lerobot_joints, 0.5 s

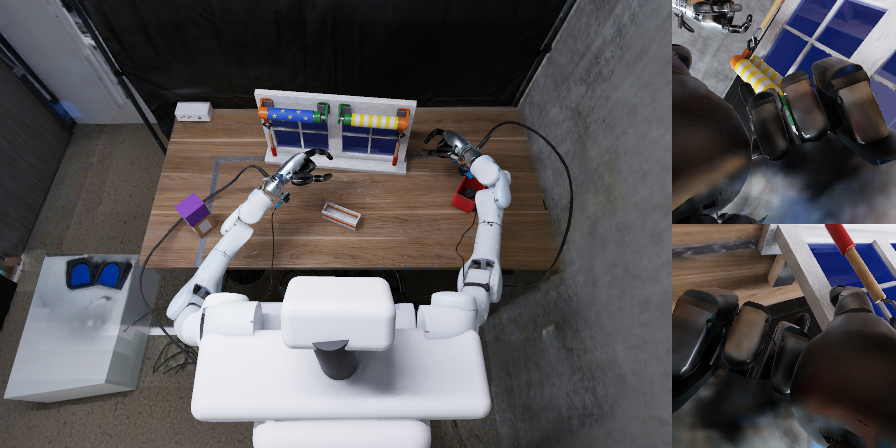R joints -32 -28 5 -70 -22 8 41, 708 -286 186, 21 74 -63, -95 31 4, 31, tips -23 -140 244, -22 -182 244, -5 -142 145, 20 -138 143, 37 -147 131. L joints 47 40 25 -95 -8 -20 -10, 559 44 264, 1 -98 -21, 100 0 4, 52, tips -47 136 233, -47 198 231, -20 155 132, 0 156 130, 15 166 116. Camera -180 -10 1308, 46 2 -89, 2 -100 -2
{"right_j1.pos": -32.0, "right_j2.pos": -27.9, "right_j3.pos": 4.8, "right_j4.pos": -70.0, "right_j5.pos": -22.3, "right_j6.pos": 8.3, "right_j7.pos": 41.2, "right_grip.pos": 33, "right_thumb_x.pos": -23.2, "right_thumb_y.pos": -140.3, "right_thumb_z.pos": 244.3, "right_index_x.pos": -21.8, "right_index_y.pos": -181.8, "right_index_z.pos": 244.4, "right_middle_x.pos": -5.0, "right_middle_y.pos": -142.1, "right_middle_z.pos": 144.8, "right_ring_x.pos": 20.4, "right_ring_y.pos": -138.0, "right_ring_z.pos": 143.3, "right_little_x.pos": 36.7, "right_little_y.pos": -147.4, "right_little_z.pos": 131.1, "left_j1.pos": 47.2, "left_j2.pos": 40.4, "left_j3.pos": 24.7, "left_j4.pos": -95.0, "left_j5.pos": -8.5, "left_j6.pos": -20.2, "left_j7.pos": -9.6, "left_grip.pos": 54, "left_thumb_x.pos": -47.0, "left_thumb_y.pos": 136.2, "left_thumb_z.pos": 232.9, "left_index_x.pos": -47.1, "left_index_y.pos": 198.2, "left_index_z.pos": 230.9, "left_middle_x.pos": -19.7, "left_middle_y.pos": 154.6, "left_middle_z.pos": 132.4, "left_ring_x.pos": 0.2, "left_ring_y.pos": 155.6, "left_ring_z.pos": 130.2, "left_little_x.pos": 14.8, "left_little_y.pos": 166.0, "left_little_z.pos": 116.0}

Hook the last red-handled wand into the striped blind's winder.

{"done": true}
